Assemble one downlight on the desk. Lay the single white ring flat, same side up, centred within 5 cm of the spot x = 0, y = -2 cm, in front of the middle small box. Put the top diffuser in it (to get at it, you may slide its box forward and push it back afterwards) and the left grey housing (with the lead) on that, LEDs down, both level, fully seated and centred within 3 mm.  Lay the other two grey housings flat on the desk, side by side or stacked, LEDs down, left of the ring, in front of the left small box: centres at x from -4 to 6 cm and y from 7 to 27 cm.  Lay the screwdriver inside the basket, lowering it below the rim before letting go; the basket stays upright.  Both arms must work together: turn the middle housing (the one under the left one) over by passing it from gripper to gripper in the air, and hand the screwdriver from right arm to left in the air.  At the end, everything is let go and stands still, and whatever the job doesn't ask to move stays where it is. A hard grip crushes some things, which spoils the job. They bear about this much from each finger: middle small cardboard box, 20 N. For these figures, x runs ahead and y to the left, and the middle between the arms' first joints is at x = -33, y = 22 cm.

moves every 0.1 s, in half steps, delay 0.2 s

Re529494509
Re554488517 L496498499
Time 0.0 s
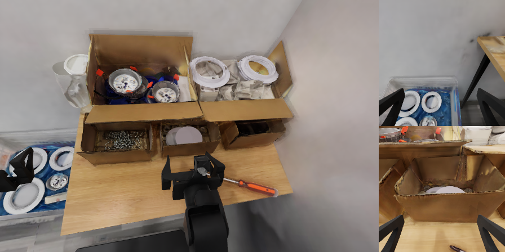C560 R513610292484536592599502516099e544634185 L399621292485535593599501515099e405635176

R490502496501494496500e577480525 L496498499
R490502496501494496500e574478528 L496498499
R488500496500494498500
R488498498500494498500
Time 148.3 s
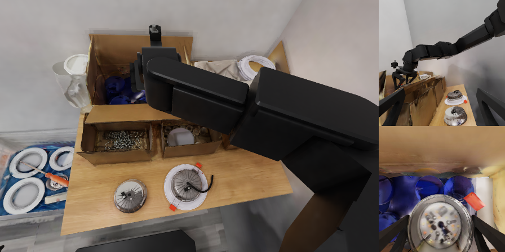C560 R488592340488583554598502518082e558543280 L433591255585452522536522409098e341581195

R483414481517488535490e554526476 L505494495
R501420484516490537490e561540471 L505494495
R497432479514488537490 L503496496
R494428477514488537490
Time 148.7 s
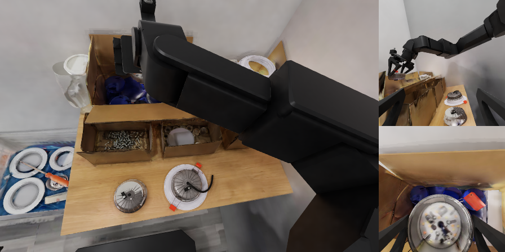C560 R481576337466572561594521529082e563545278 L433591254585451522536522409098e341581195

R488426472516488537490
R489436468512488536490
R487458455507486533490
R486466451505488533490
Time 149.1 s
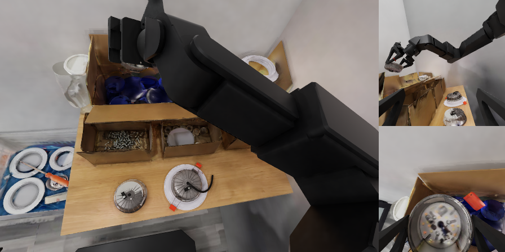C560 R476564332444554562583541539082e570554274 L433590254585451522536522409098e341581195

R482482438501488535490
R477492429497486534490e510580473
R476508423493484529490e504582472
R470512422493484529490
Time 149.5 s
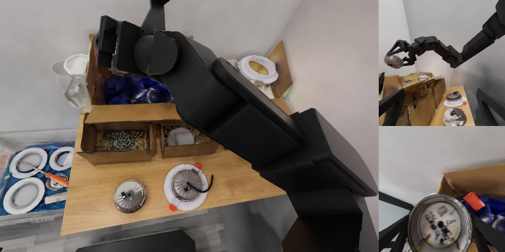C560 R472562323428540557568559544082e572566270 L433590254585451522536522409098e341581195

R465508428496484524490
R467510430495486521490
R469514430493486521490
R466520424490484523490
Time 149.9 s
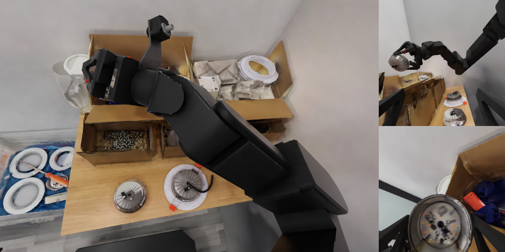C560 R468567311419530550554571544082e572580265 L433591254585451522536522409098e341581195

R475514443494488515490
R477510444494490515490
R475508439495488519490
R468520422490484523490e480572458
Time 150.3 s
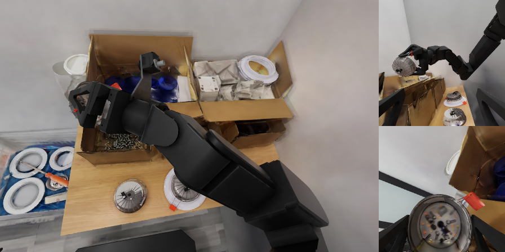C560 R463572302413524544543580542082e570592259 L433591254585451522536522409098e341581195

R477520442490488515490e483556467
R477508444493490517490
R477504442497490520490
R471522427490486523490
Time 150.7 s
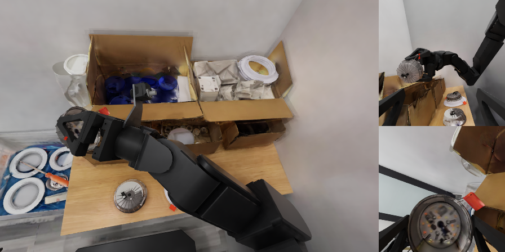C560 R458577291408516536531587539082e568602252 L433591254585451522536522409098e341581195

R479520444492490515490
R478514446494490515490
R474510437495488519490
R470528424489486518490
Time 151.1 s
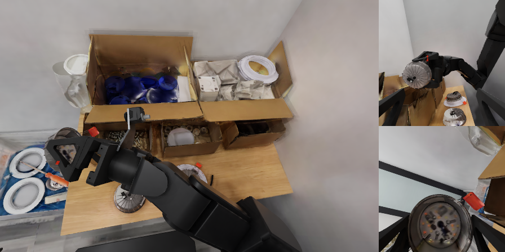C560 R455581282405506531517592535082e566610244 L433591254585451522536522409098e341581195

R475526439490488513490
R481514454494492511490e485528465
R484506463496492514490e485526467
R482512461492492513490
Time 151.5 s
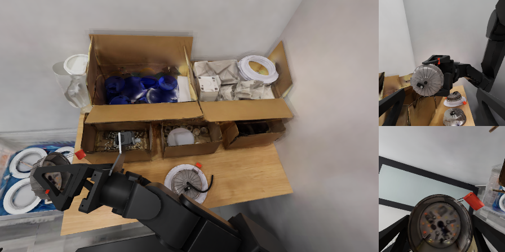C560 R450587272403499525506595531082e564617236 L433591254585451522536522409098e341581195

R486514471495494507490
R487512480497496506490
R489510482497496506490
R489510482495496505490
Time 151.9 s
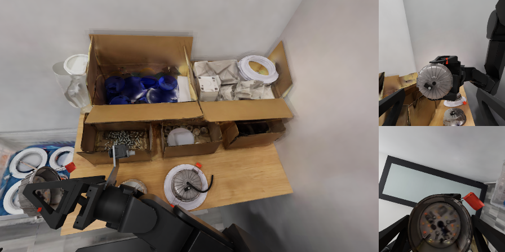C560 R448588266403492521498596527082e562620231 L433591254585451522536522409098e341581195

R490510484497496504490
R490508484497496504490
R490508484497496504490
R492506487
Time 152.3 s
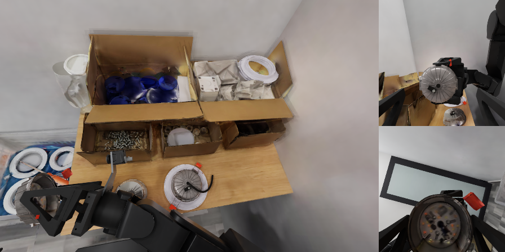C560 R447590263403490520495597525082e562622229 L433591254585451522536522409098e341581195

R493504491
R495500495
R497500495
R497500495
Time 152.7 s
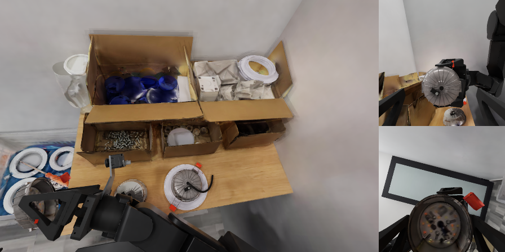C560 R447591262402489519494597524081e561622227 L433591254585451522536522409098e341581195

R497500495
R496500497
hold
hold
hold
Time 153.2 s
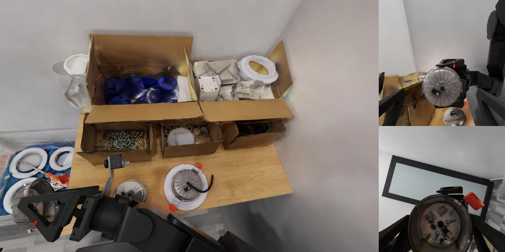C560 R446591261402489519494597524081e561622228 L433591254585451522536522409098e342582195

hold
L521500505
L539500510
L537496508501502494500
L529494507
L525500510
L525498510
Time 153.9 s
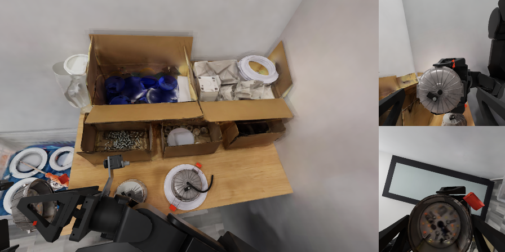C560 R446591261402489519494597524081e561622228 L440591255584451522536521409098e344586198

L523498506
L517498507
L517498505
L517498507
